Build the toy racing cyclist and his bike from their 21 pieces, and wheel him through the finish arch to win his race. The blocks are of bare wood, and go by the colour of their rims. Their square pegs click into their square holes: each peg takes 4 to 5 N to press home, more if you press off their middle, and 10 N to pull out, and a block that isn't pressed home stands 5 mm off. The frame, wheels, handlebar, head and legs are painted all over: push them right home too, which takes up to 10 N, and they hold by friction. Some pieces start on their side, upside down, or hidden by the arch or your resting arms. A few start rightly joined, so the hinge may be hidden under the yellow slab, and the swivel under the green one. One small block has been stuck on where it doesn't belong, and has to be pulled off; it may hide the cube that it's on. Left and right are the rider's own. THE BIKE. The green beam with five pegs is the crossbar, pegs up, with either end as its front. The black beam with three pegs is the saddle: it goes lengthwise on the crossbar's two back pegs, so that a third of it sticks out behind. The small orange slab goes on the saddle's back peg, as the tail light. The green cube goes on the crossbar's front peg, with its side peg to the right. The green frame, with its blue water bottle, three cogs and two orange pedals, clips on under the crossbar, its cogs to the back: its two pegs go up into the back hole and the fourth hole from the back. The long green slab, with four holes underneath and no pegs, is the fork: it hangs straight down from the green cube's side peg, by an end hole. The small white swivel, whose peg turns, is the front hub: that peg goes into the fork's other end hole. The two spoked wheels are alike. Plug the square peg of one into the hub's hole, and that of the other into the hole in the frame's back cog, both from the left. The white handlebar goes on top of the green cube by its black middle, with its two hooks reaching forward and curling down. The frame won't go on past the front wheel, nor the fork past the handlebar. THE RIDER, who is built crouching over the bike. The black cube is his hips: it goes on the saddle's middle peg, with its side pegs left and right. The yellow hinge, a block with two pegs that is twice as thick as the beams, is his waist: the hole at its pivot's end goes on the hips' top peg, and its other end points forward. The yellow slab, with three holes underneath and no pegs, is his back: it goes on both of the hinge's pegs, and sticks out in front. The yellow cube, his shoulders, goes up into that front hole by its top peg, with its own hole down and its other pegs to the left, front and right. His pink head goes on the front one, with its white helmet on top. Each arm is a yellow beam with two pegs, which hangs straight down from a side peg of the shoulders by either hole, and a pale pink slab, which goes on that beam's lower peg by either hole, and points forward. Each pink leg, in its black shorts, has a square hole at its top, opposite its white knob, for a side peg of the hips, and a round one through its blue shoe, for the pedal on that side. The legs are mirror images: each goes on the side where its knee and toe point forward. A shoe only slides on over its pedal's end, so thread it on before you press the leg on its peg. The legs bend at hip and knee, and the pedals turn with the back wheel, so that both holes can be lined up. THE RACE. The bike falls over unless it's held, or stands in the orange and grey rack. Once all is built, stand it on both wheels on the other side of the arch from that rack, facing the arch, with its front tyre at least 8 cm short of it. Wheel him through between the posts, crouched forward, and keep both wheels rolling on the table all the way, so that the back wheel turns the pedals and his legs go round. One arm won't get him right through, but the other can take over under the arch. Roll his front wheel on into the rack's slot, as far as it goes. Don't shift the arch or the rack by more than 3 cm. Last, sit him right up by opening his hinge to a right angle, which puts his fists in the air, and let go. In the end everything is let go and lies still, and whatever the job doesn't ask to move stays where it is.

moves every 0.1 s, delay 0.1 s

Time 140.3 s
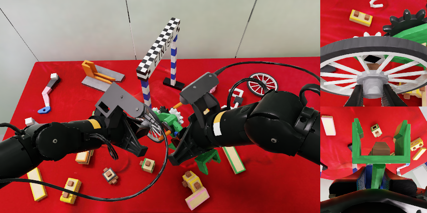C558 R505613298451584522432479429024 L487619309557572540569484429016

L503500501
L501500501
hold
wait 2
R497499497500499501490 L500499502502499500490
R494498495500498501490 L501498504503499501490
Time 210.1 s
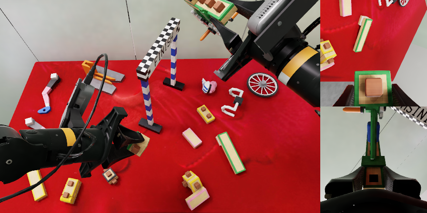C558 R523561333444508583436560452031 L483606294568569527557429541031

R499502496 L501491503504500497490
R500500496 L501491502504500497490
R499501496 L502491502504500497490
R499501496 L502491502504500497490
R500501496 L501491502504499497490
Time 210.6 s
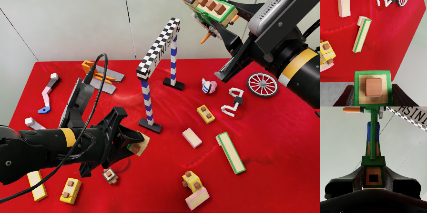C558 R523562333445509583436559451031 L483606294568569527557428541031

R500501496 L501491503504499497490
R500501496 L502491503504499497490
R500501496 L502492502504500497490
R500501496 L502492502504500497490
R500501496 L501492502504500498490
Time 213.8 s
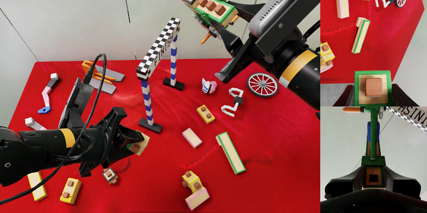C558 R523562332445509583436560451031 L483606294568568528556428539031

R500500498
R500501498
R500501498
R500501498
R500500498
R500500498
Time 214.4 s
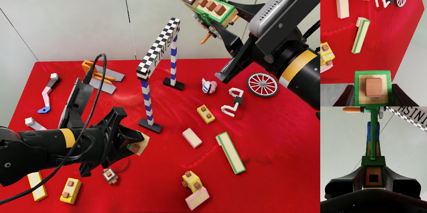C558 R523562332445509583436560451031 L483606294568568528556428539031

R500501498
R500500498
R500500498
R500501498
R500500498
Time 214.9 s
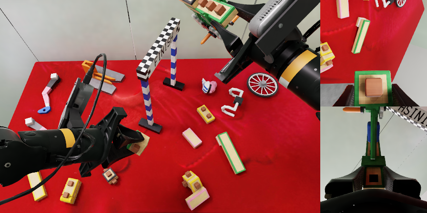C558 R523562332445509583436560451031 L483606294568568528556428539031

R500500498
R500500498
R500500498
R500501498
R500500498
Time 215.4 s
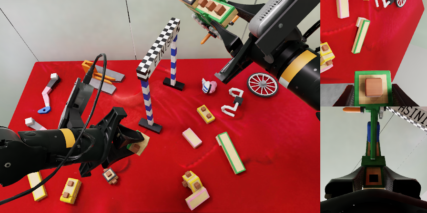C558 R523562332445509583436560451031 L483606294568568528556428539031

hold
R500500499
R500500500500500500490
hold
hold
hold
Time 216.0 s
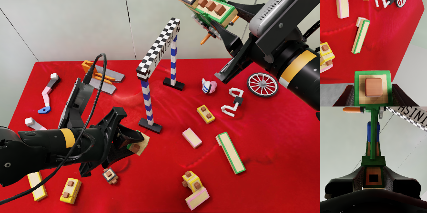C558 R523562332444509583436559451031 L483606294568568528556428539031

hold
hold
R504501500499502499490 L498497500501500500490
R508503501498505498490 L496494499502500501490
R519509500494510496490 L495491497503500502490
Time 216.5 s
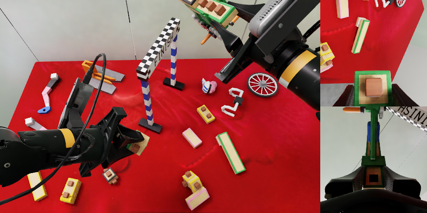C558 R523562332445510583436559451031 L483605294568568528556427539031

R528513498491515495490 L494490496504500503490
R527522491483514496490 L500495494504501502490
R523531484477511498490 L506500493503501502490
R510538473473504499490 L508503494
R499541465472498500490 L508504497
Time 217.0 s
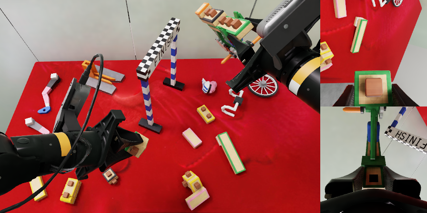C558 R533572328461533586430550449031 L484602291567568530558427536031

R488539457472492500490 L505504500
R481535452473488501490 L502505501
R476529446475484502490 L501505501
R474524443476481502490 L501505501
R472517440478478503490 L501505501
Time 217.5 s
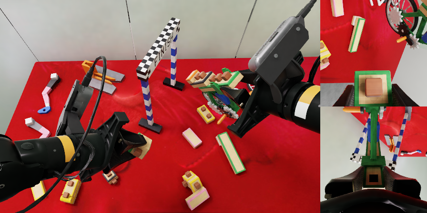C558 R527587309450562560440525424031 L485602291567567531557426536031

R472512437480476504490 L500505501
R471509437481475505490 L500505501
R471507438482474505490 L500505501
R467514449481476505490 L500505501
R464522459479477505490 L500505501
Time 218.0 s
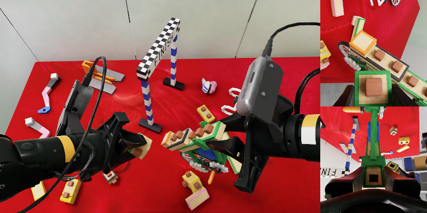C558 R518591287434571527464502407031 L485602291567567531557426536031

R460533475476481506490 L500505501
R458543486473484507490 L500505501
R461543497472489510490 L501505501
R464538503473493512490 L501504501
R471527506478498513490 L500502500
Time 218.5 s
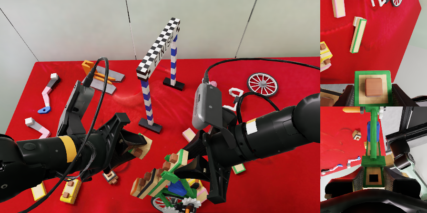C558 R502606281425565486488466407031 L485603291567568531558427535031

R477520507482500512490
R485513505488501509490
R490509503491501506490
R495504499494500504490
R497503496494500503490
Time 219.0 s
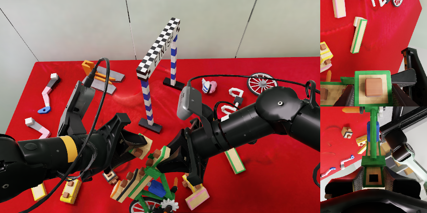C558 R496611285419555480490453412031 L485603291566568531558427536031

R498502495495499502490
R499502495495499502490
R499502495495499501490
R499502494495499501490
R498502494495499501490
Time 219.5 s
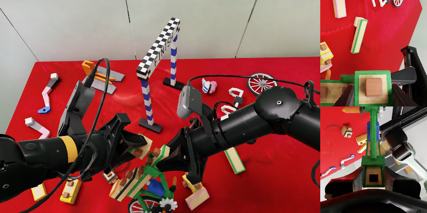C558 R496611285419555480490453412031 L485603291566568531558427536031

R498502494495499501490
R498502494495499501490
R499502494495499501490
R499502494495499501490
R499501494495499501490
R499501494496499501490
R499501494496499501490
R499501494496499501490
R499501494496499501490
R499501494496499501490
R499501494496499501490
R499500495497499501490
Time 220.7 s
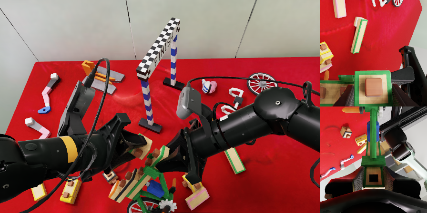C558 R495612285419554479490451413031 L485603291566568531558427536031

R500500497
hold
hold
hold
hold
hold
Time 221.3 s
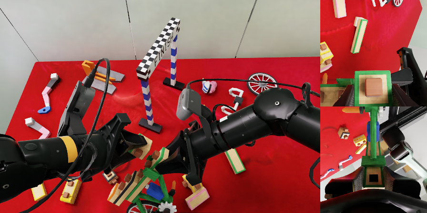C558 R495612284418553477491449414031 L485603291566568531558427536031

hold
hold
hold
L502500499501499500490
L504500498502498500490
L505500498
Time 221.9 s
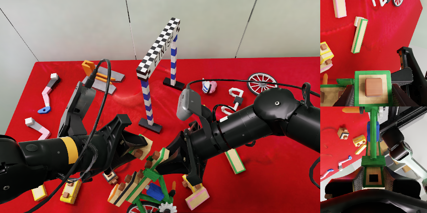C558 R495612284418553477491449414031 L485604291566568532559427535031

L504500499
L505501500
L505503499
L505503499
L504503500
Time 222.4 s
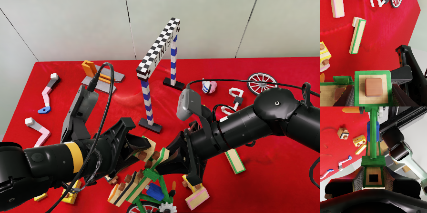C558 R495612284418553477491449414031 L487604290566567534558426535031

L503502500
L503502500
L503502500
L502502501
L501502501
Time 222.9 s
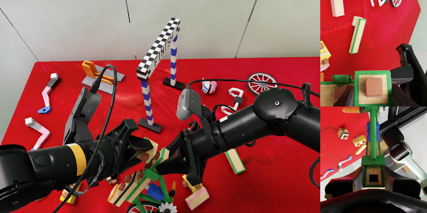C558 R495612284418553477491449414031 L488604290566567534558426535031

hold
hold
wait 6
R498497501501500501490 L502501498499500501490
R497495503501501502490 L504503496499499502490
R497493503 L505503496499500502490
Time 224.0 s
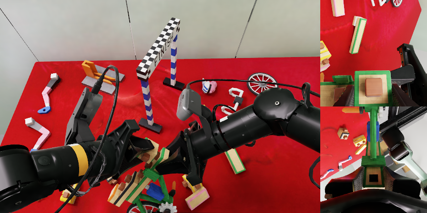C558 R495612284418553477491449414031 L489605289565568534558427535031

R496492503500502502490 L504501497
R495488508502503504490 L506505493497501501490
R493484514504505505490 L508509489495501501490
R490477516504506507490 L513509485495503500490
R487471518503508509490 L517508483496505499490
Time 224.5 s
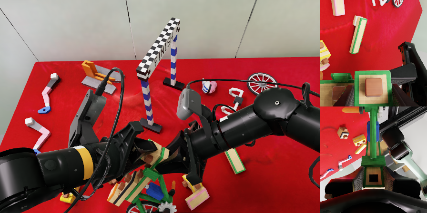C558 R495612284418553477491449414031 L490605289565568534558427536031

R487468522504509509490 L515510482495504500490
R486465527506511510490 L515514480493504500490
R486466526504512510490 L515513481494504500490
R486467526502512510490 L515512482495505500490
R486468524503511510490 L514513481495506501490
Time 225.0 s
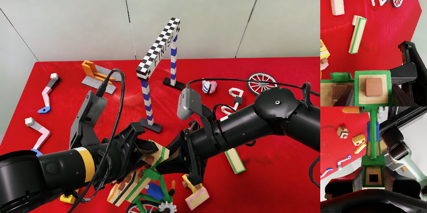C558 R496611284418552477492450414031 L490605289565568535557427536031

R486468522504510509490 L514514480495507502490
R486467522505509510490 L515513480495506501490
R485465522506509510490 L516511480494506499490
R485465524505510510490 L516510480493505498490
R485464526503512511490 L516510481493504498490
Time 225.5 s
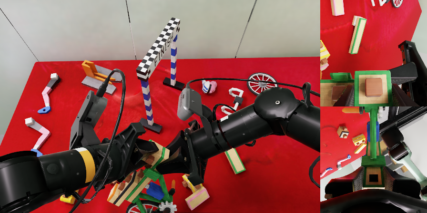C558 R496612284418552477493450413031 L490605289565568535558427536031

R490477517502508506490 L510506488496503499490
R495490508501504502490 L505503494498502500490
R500499500499501499490 L500500499500501501490
R504508493498498496490 L495497505502499501490
R504509493498499496490 L495497506
R505509493498498496490 L495499506
R502504497499500498490 L498500502
R499498501499501500490 L501501499500501501490
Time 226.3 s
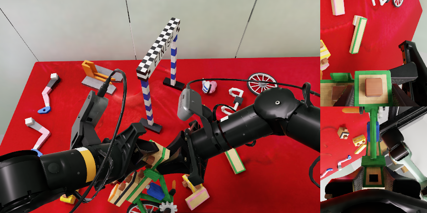C558 R496612284418553477492450414031 L490606289565568534558427536031

hold
hold
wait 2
R501502499500500499490 L500499501500500500490
R502503499 L500496502500499499490
R503505497501499498490 L498495503
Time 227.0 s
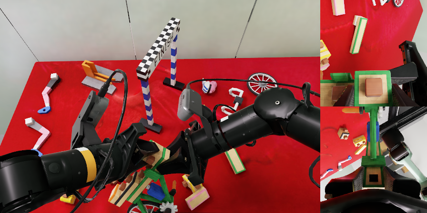C558 R496612284419553477492450414031 L490606289565568534558427536031

R504508496500498497490 L497494504501498499490
R503506496 L498494503
R503505497500499498490 L498495502
R503505497 L498495503
R503505497 L498495503
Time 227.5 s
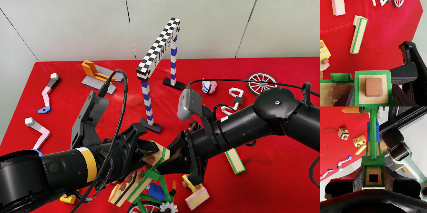C558 R496612284419553477492450414031 L490606289564568534558427536031

R503505497 L498495502
R503505497 L498495502
R503505497 L498495503
R502505497 L498495503
R502504498 L498495503
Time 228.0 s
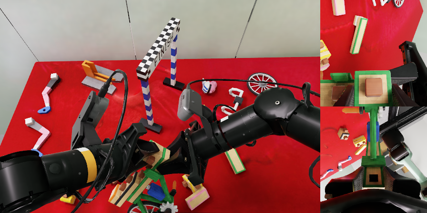C558 R496612284419553477492450414031 L490606289564568535558427536031

R502504498 L498495503
R502504498 L498495503
R502504498 L498494503
R502504498 L498495503
R502504498 L498495503
R502503498 L498495503
R502503498 L498495503
R501503498 L498495502
R501503498 L498495502
R501503498 L498495502
R501503498 L498495502
R501503498 L498495502
R501503498 L498495502
R501503498 L498495503
R501503498 L498495502
R500500499500500500490 L500497501500500500519
R499498500 L501500500500500500519
L501499499500500500515
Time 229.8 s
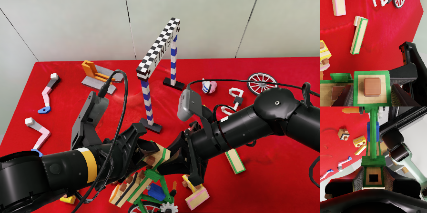C558 R497613283420555476491450414031 L490606289564569535558427536040

R496492503501501503490 L502500498
R495490504501501504490 L503500497
R494488505501502505490 L503501496
R493486506501502505490 L501500495
R493486506501502505490 L500499494
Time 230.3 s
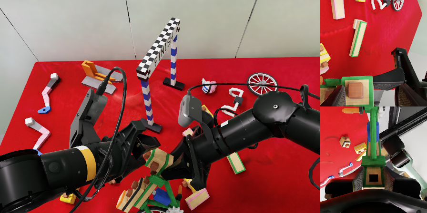C558 R498616282422557475491449414031 L490605290563568536558427536048

R493485507501502506490 L494494491
R493486507501502506490 L489490489
R494484507504501506490 L486487487
R495482507507500506490 L485488485498502500500
R498477507514498506490 L489493486497502501500
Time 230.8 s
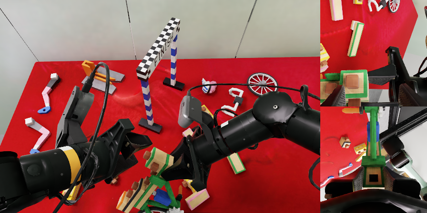C558 R498616282422557474491450414031 L485600288564567538557426535048

R502472507521496506490 L494498488497503501500
R505468507527494506490 L499502490497503501507
R506467509530493506490 L502503491497503500507
R506465510532493505490 L504503495499502500500
R506464511533493505490 L504503499501502500500
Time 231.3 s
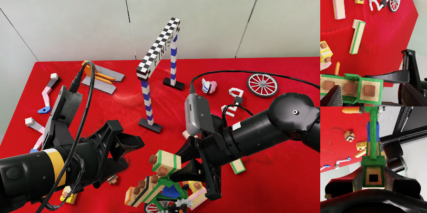C558 R502612281424562481502474404031 L483598286563568537558426536054

R507466512534493504490 L506501510507501498500
R508469514534492503490 L507499521513500497500
R510477517533491500490 L511497529521502496500
R510483519531491497490 L515496533527504495500
R512488522531490495490 L522499523527511494500
